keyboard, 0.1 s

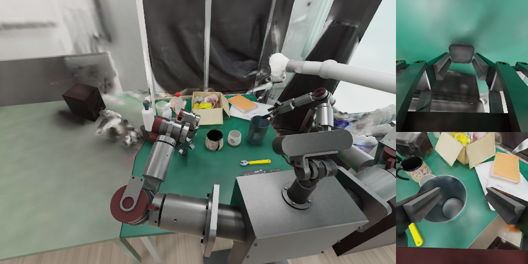R 445 797 1007, -57 71 42, 59 0 81, 81. L -109 962 821, -27 94 20, -59 0 -81, 42. Camera 1004, -1 69 72, 100 1 0

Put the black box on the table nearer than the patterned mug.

L> d1 x42
